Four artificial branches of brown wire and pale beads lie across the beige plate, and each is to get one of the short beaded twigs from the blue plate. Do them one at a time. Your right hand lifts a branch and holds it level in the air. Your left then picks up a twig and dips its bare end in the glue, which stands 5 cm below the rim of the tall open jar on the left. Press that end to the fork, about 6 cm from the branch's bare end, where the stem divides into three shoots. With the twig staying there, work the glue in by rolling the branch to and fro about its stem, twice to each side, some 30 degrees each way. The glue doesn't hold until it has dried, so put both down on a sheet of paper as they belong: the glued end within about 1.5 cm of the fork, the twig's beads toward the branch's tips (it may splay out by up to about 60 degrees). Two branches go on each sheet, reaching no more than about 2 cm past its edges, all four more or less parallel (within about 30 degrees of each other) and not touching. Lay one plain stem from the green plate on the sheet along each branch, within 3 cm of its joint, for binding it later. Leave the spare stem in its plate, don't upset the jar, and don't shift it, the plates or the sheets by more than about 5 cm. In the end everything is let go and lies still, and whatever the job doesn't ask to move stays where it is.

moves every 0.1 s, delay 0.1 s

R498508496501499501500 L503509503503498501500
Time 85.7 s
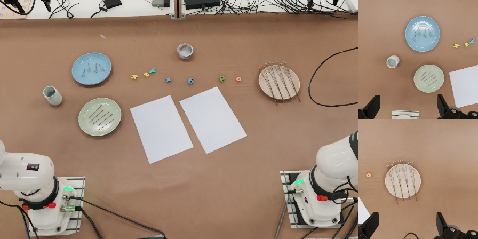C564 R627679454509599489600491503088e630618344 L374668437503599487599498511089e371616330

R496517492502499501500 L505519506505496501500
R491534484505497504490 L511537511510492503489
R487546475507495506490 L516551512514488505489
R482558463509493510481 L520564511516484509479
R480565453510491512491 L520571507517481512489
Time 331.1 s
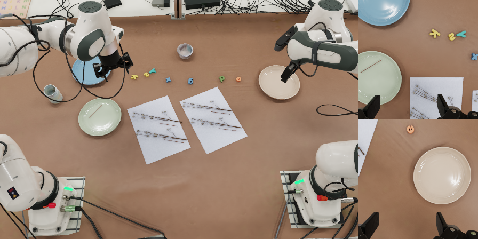C564 R609731416500600500569500572088e628613310 L432731415502600500593498538089e376614321

L485499485
L487498486
L492496489
L496496494
L499497498
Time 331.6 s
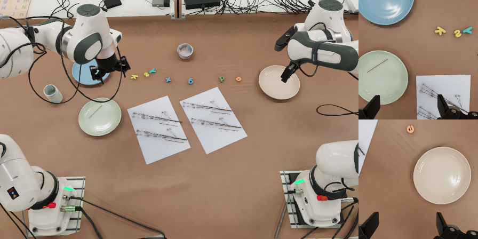C564 R609731416500600500569500572088e628613310 L428731411500600500594500535089e374613319

hold
L502501502
L502502502
L502502502
L502502503
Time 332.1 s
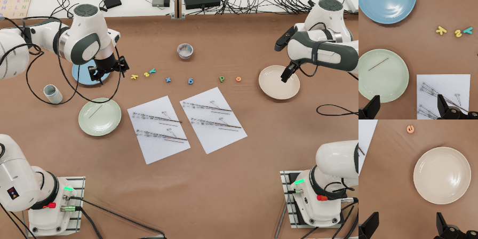C564 R609731416500600500569500572088e628613310 L428731410500600500593500536089e372613318

L501502503
L501502503
L501502503
L501502503
L501502503
L501502503
L501501503
L501501503
L501500503
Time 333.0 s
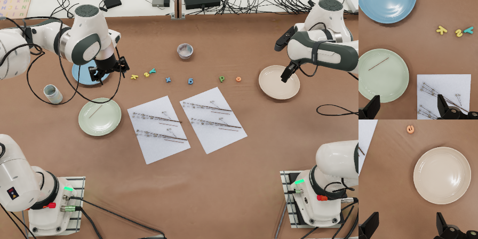C564 R609731416500600500569500572088e628613310 L428731410500600500593501536089e373613318

L501499502
hold
hold
hold
hold
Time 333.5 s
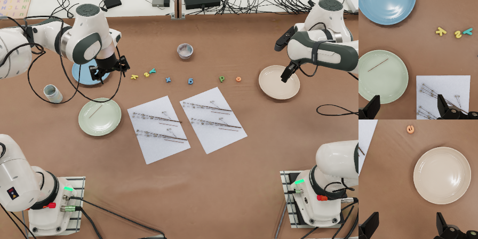C564 R609731416500600500569500572088e628613310 L428731411499600500593501537089e373613318

hold
hold
hold
hold
hold
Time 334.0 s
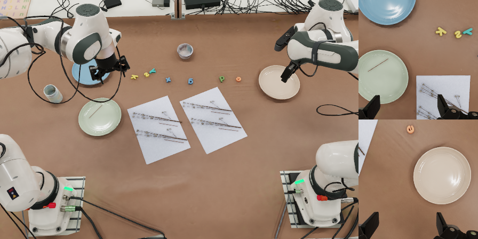C564 R609731416500600500569500572088e628613310 L428731411499600500593501537089e373613318

hold
hold
hold
hold
hold
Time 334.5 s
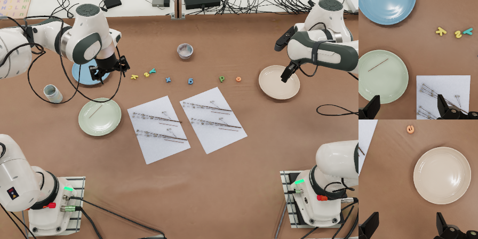C564 R609731416500600500569500572088e628613310 L428731411499600500593501536089e373613318

done
